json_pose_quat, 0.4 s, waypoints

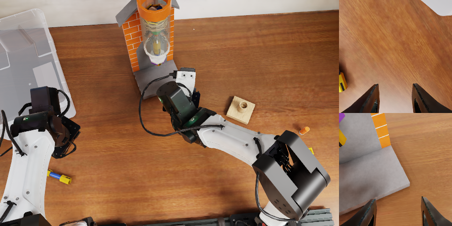R 411 -35 113, 81 -3 -59, -9 -99 -8, 42. L 270 306 110, 17 12 -98, 81 -58 7, 32. Camera 23 29 893, 37 -3 -93, -8 -100 0
{"right": {"position": [0.411, -0.035, 0.113], "rotation": [0.013, -0.889, 0.058, -0.454], "gripper": 0.042}, "left": {"position": [0.270, 0.306, 0.110], "rotation": [0.016, -0.882, -0.460, -0.103], "gripper": 0.032}}

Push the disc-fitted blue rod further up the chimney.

{"right": {"position": [0.432, 0.008, 0.127], "rotation": [-0.053, -0.803, 0.044, -0.592]}, "left": {"position": [0.196, 0.364, 0.087], "rotation": [0.004, -0.861, -0.508, -0.008], "gripper": 0.031}}
